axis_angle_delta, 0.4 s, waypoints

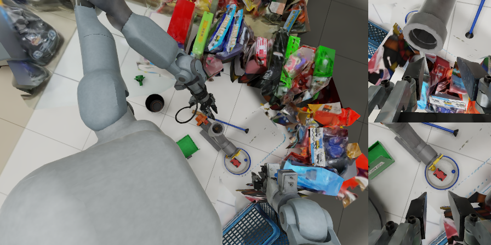R 311 -177 433, 13 22 -97, 87 -50 0, 27. L 328 110 305, 19 -64 -75, 74 59 -32, 39. Camera 109 29 1191, 8 14 -99, 86 -51 0

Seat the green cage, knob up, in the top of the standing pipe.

right position: 0.0 0.0 0.0; rotation: -0.28 0.79 0.54 0.1; gripper: 2.7
left position: -4.7 14.6 -5.2; rotation: -0.13 0.39 0.91 28.1; gripper: 4.0
